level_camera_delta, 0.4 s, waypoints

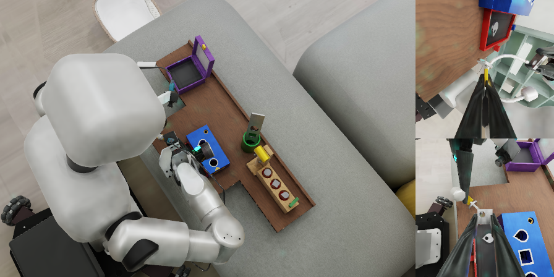R -87 1008 310, -27 61 75, 90 -11 42, 17. L -136 1051 347, 35 54 -77, 43 -82 -38, 4. Camera 1145, 0 95 30, 100 0 0

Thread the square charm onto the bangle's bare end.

R497506501498500500483 L500500500500500500496
